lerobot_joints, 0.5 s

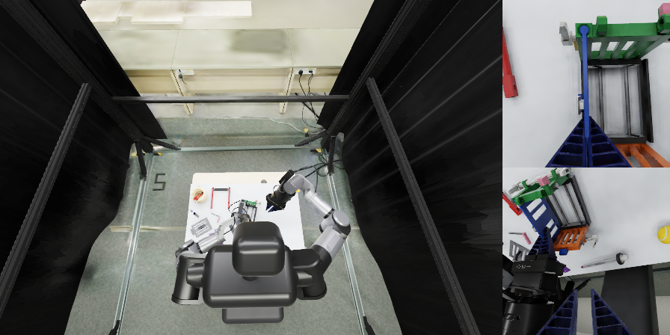R joints -51 -53 44 -92 -95 84 -23, 309 -115 235, -22 42 -88, -49 -83 -28, 16. L joints -20 22 -54 -102 -2 72 36, 324 43 70, 49 -11 -87, -21 -98 0, 4. Camera 40 -1 1440, 42 -1 -91, -2 -100 1
{"right_j1.pos": -51.0, "right_j2.pos": -52.6, "right_j3.pos": 43.5, "right_j4.pos": -92.4, "right_j5.pos": -95.3, "right_j6.pos": 83.7, "right_j7.pos": -22.5, "right_grip.pos": 15, "left_j1.pos": -20.3, "left_j2.pos": 21.7, "left_j3.pos": -54.3, "left_j4.pos": -102.2, "left_j5.pos": -2.3, "left_j6.pos": 72.4, "left_j7.pos": 36.4, "left_grip.pos": 4}

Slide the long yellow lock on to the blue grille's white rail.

{"right_j1.pos": -51.0, "right_j2.pos": -52.6, "right_j3.pos": 43.5, "right_j4.pos": -92.4, "right_j5.pos": -95.3, "right_j6.pos": 83.7, "right_j7.pos": -22.5, "right_grip.pos": 14, "left_j1.pos": -20.3, "left_j2.pos": 21.7, "left_j3.pos": -54.4, "left_j4.pos": -102.2, "left_j5.pos": -2.8, "left_j6.pos": 72.4, "left_j7.pos": 36.3, "left_grip.pos": 20}
